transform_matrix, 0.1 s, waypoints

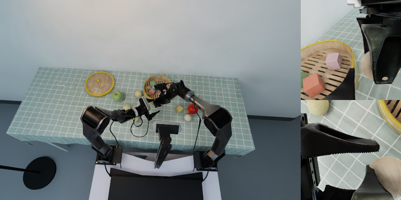R 295 6 130, 3 38 -92, 51 -80 -32, 42. L 277 29 133, 51 -80 -32, -86 -46 -22, 73. Camera -168 43 1024, 48 2 -88, 6 -100 1
right matrix: 0.859 0.512 0.029 0.295 0.463 -0.799 0.382 0.006 0.218 -0.315 -0.924 0.130; gripper: 0.042
left matrix: -0.025 -0.861 0.508 0.277 -0.390 -0.460 -0.798 0.029 0.920 -0.218 -0.325 0.133; gripper: 0.073

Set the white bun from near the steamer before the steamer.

right matrix: 0.857 0.514 0.033 0.295 0.464 -0.799 0.383 0.007 0.223 -0.313 -0.923 0.131; gripper: 0.037
left matrix: -0.034 -0.853 0.521 0.287 -0.387 -0.469 -0.794 0.016 0.922 -0.228 -0.314 0.129; gripper: 0.074
